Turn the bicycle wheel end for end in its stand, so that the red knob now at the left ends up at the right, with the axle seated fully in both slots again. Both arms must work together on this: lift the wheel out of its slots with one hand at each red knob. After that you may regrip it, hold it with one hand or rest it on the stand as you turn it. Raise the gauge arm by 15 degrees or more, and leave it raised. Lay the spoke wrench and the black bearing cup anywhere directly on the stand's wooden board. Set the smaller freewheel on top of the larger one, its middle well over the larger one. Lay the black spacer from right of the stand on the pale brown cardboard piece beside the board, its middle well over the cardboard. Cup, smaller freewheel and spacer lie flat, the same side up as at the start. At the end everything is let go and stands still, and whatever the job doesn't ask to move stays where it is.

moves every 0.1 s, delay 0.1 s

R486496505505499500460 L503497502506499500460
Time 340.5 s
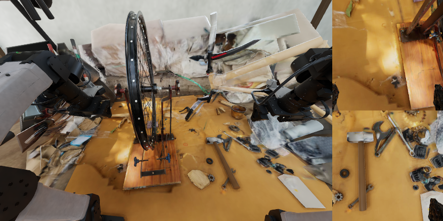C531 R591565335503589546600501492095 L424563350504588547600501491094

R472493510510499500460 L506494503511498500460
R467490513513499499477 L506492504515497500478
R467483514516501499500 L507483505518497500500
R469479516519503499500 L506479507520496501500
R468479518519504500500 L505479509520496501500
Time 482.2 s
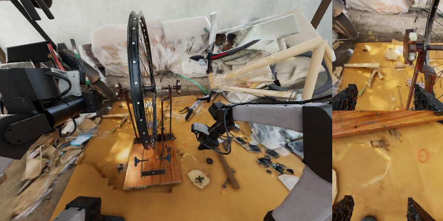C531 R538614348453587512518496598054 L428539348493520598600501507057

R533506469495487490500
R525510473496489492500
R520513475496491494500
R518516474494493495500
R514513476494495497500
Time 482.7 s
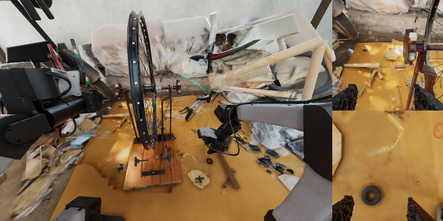C531 R547617344462592507506495600054 L428539348493520598600501507057

R510512480494496498500
R507513482494497499500
R506515483495498500500
R505516484495498500500
R505516486495499500500
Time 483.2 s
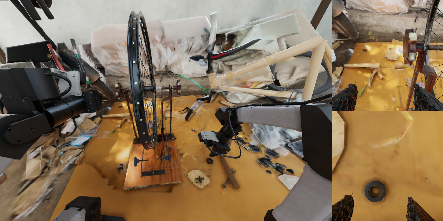C531 R549620343464593505503496600054 L428539348493520598600501507057

R505515487495499500500
R505514487495499500500
R505511486495499500500
R505508485495499500500
R505507484495499501500
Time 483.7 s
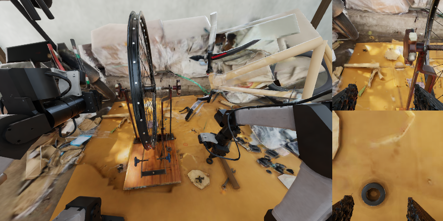C531 R549623343464593505503496600054 L428539348493520598600501507057

R504507484495499501500
R504507483495499501500
R504506484495499501500
R504505483494499501500
R504505484495499500500
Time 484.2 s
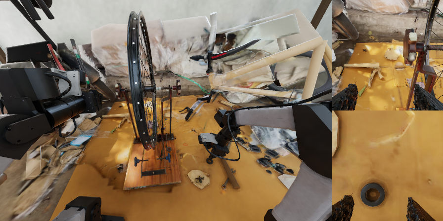C531 R549624343464593506503495600054 L428539348493520598600501507057

R504505484495499501500
R504505484495499501500
R504505484494499501500
R504505483494499501500
R504505483494499501500
R504504484495499501500
R504505484495499501500
R504505484495499501500
R504505484494499501500
R504505483494499501500
R504505483494499501500
R504504483495499501500
R504504483495499501500
R504504483495499501500
R504504484495499501500
R504504484495499501500
R503502486495499501500
R502501487496499501500
R502501487496499501500
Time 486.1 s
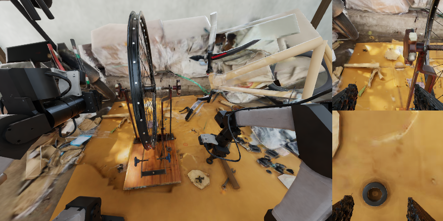C531 R550625343464593505503496600054 L428539348493520598600501507057

R503504487496499501500
R503507488496499501500
R503510488496499501500
R503511490496499501500
R503513491496500501500
R503513492496500501500
R503511492497500501500
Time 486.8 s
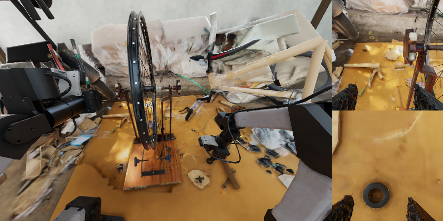C531 R550627342464593504503497600054 L428539348493520598600501507057

R503511492497500501500
R503512491497499501500
R502513491496499501500
R502513490496499501500
R502513490497500501500
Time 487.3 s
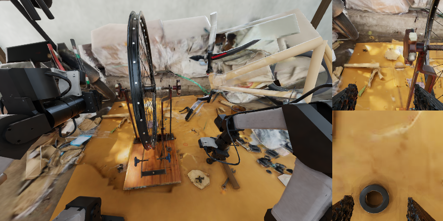C531 R550631343465593503503497600054 L428539348493520598600501507057

R502513490497500501500
R502513491497500501500
R502513492497500501500
R502510491497500501500
R502510490497500501500
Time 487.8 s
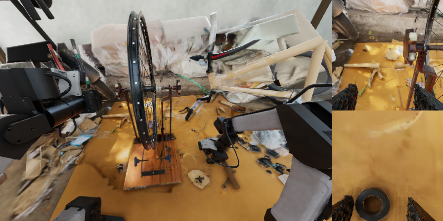C531 R551635342465593504503497600054 L428539348493520598600501507057

R502510490497500501500
R502512490496500501500
R502513490496500501500
R500500500500500500500
hold
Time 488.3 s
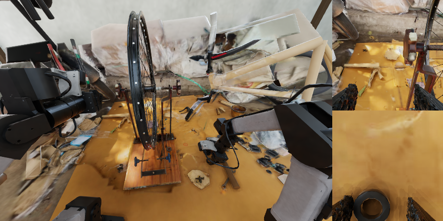C531 R551636342465593504503497600054 L428539348493520598600501507057

R500499500
R501498500
R501497500
R501497499
R501496499
R501495499
R501495499
R501495499500500500495
R501495499500500500495
R501495500500500500491
R501495500500500500491
R501495500500500500491
R501495500500500500491
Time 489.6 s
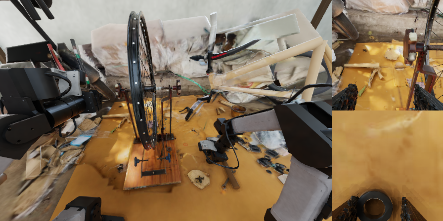C531 R551636343465593504503496600042 L428539348493520598600501507057

R501495500500500500491
R501495499500500500491
R501495499500500500491
R501496498500500500491
R501495498500500500495
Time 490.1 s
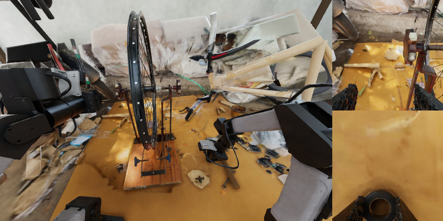C531 R551636343465593505503496600032 L428539348493520598600501507057

R501496498500500500495
R501496498500500500495
R500496498500500500506
R500496498
R500496498
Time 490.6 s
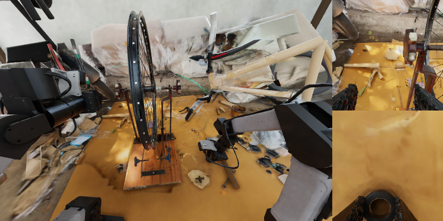C531 R551636343465594505503496600032 L428539348493520598600501507057

R500495498
R500495498
R500496498
R500496498
R500496498
R500496498
R500496498
R500496498
R500496498
R500497498
R500499497
R500500498
hold
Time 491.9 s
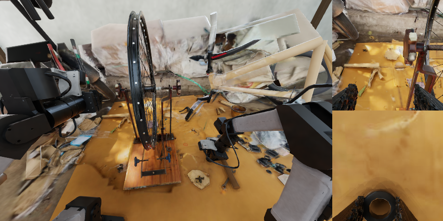C531 R551635343465593505503495600032 L428539348493520598600501507057

hold
R500500498
R500500498
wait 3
R500491499
R500481499
R500466500
R500456500
R485468499499502506500
R471483497498504511500
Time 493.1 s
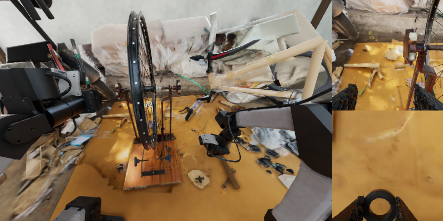C531 R550624345464593508503492600032 L428539348493520598600501507057

R469498494496504511500
R459501496496505515500
R453500501498507518500
R458501503499506517500
R455500505501507518500
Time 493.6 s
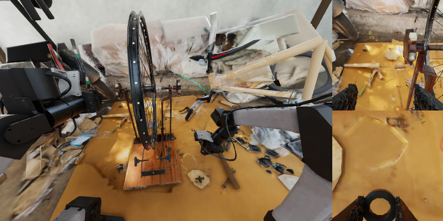C531 R540620344455589507508496600032 L428539348493520598600501507057

R452498508502508519500
R457499507502507518500
R454495510502507519500
R452493512503507521500
R456493510503506519500
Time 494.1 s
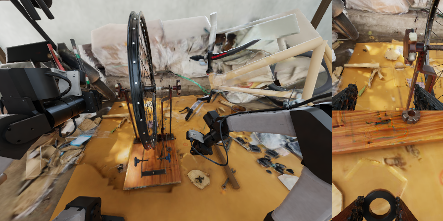C531 R526620345442580512517498599032 L428539348493520598600501507057

R453494509503506520500
R451493511503506521500
R460494509503505518500
R460503507502503513500
R462512505501502509500
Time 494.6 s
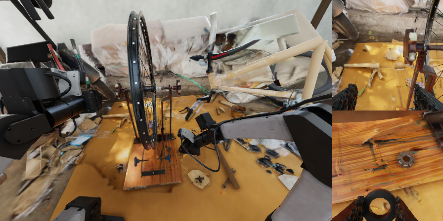C531 R512618346430569518524499597032 L428539348493520598600500507057

R465518503500501506500
R471522502500501504500
R479522504501502503500
R483520505502502503500
R486521504502502502500
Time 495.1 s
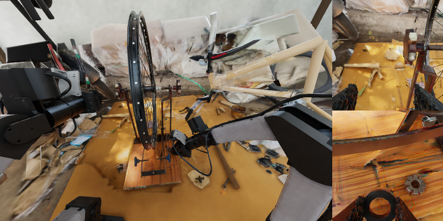C531 R501621346426565517523501597032 L428539348493520598600500507057

R488521503
R490520502
R492520502
R494520502
R495518501
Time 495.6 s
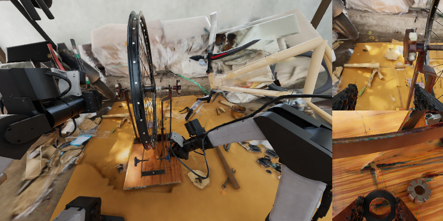C531 R499625347426565518524500597032 L428539348493520598600500507057

R495519500
R495518500
R495517500
R495515500
R495513499
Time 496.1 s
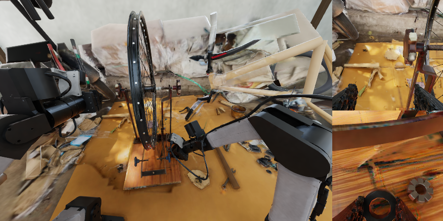C531 R499627347426565519525500597032 L428539348493520598600500507057

R495513499
R495513499
R495513499
R496513499
R496513499
R496513499
R496513499
R496513499
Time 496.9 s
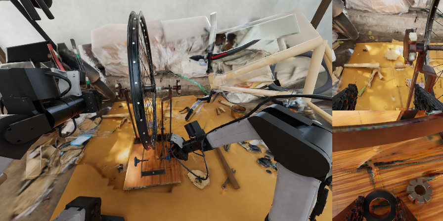C531 R499627347426565519525500597032 L428539348493520598600500507057

R496511499
R496504501
R496500503
R498500502
R498500502
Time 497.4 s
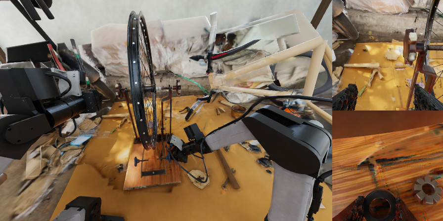C531 R498630346426565519525500597032 L428539348493520598600500507057

R498500502
R498500502
R498500502
R498500502
hold
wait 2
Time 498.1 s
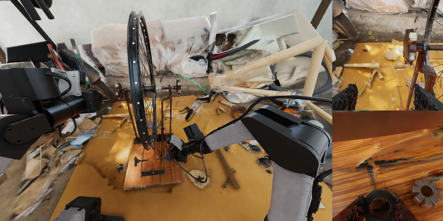C531 R498630347426564519525500597032 L428539348493520598600500507057

hold
hold
R500500500499500500523
R500500500499500500523
R500500500500500500514
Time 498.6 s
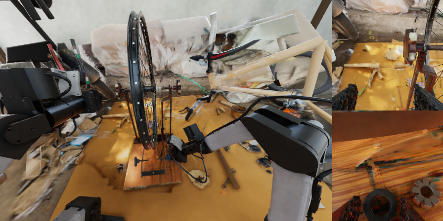C531 R498630347426564520525499597047 L428539348493520598600500507057

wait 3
R506490500
R512481500
R527465501
R540450501
R531456487501495506460
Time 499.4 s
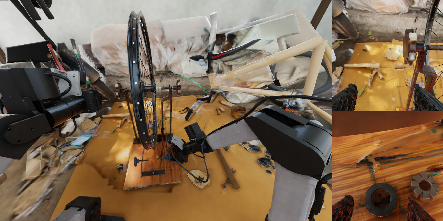C531 R501628347427565520527500596054 L428539348493520598600500507057

R514472468502490510460
R499491453500486512465
R494498447501485514485
R488489453505485518500
R486479461509486520500
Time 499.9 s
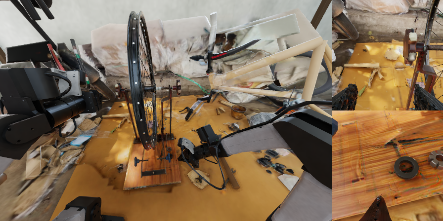C531 R509626335421560513521507598000 L428539348493520598600500507057

R483475464510486521500
R483475464510486522500
R484476466509487521500
R474477477508490520500
R465477490507492518500
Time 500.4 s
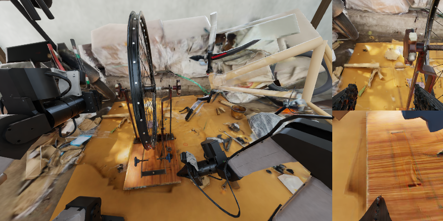C531 R505627318410544503506505600000 L428539348493520598600500507057

R463480496505494515500
R469482499504496513500
R477481504505498511500
R480483507505499509500
R482484509505500507500
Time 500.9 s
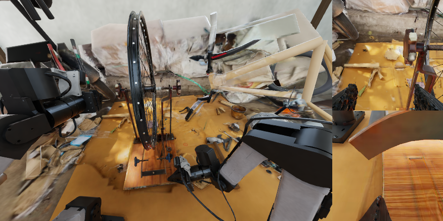C531 R495626313406533497498504600000 L428539348493520598600500507057

R482486510504500506500
R482486511504501506500
R484488511504501506500
R485488510504501505500
R484488510504501505500
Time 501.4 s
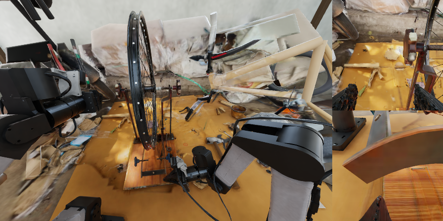C531 R490626313404529496497504600000 L428539348493520598600500507057

R485487510504501505500
R489488510504501504500
R492489510504501504500
R493489510504501503500
R493489510504501503500
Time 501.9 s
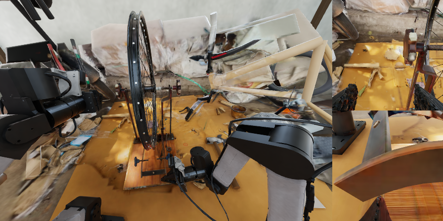C531 R488625313404528496497504600000 L428539348493520598600500507057

R494490510504501503500
R494490510504501503500
R494490509504501503500
R494490509503501503500
R494491509503501503500
R494491509503501502500
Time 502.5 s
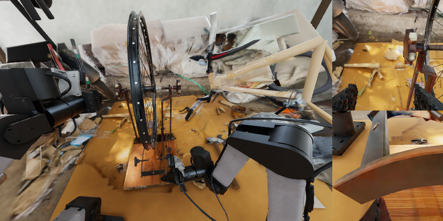C531 R488625313404527496497503600000 L428539348493520598600500507057

R494491509503501502500
R494491509503501502500
R494491509503501502500
R494491509503500502500
R494491509503500502500
R494491508503500502500
R495492507503500502500
R495492507503500502500
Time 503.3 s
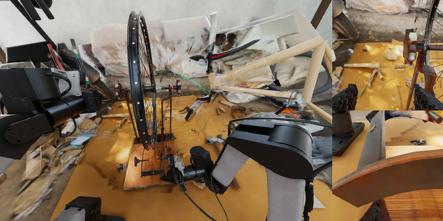C531 R487624313404527497497503600000 L428539348493520598600500507057

R495492507503500502500
R496492507503500502500
R495492507503500502500
R495492507503500502500
R495492507503500502500
R495492507503500502500
R495492507503500502500
R496493506503500502500
R498495504
R499489503503500502500
R499481504505500504500
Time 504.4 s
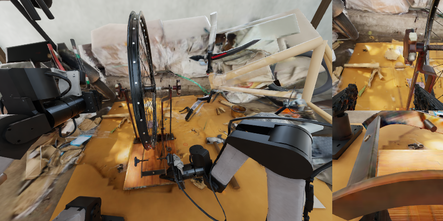C531 R486623315403525497497501600000 L428539348493520598600500507057

R499463505509500507500
R500446505512500510500
R502436505514500511500
R502426505518500514500
R500424505517499514500
R499429505515498512500
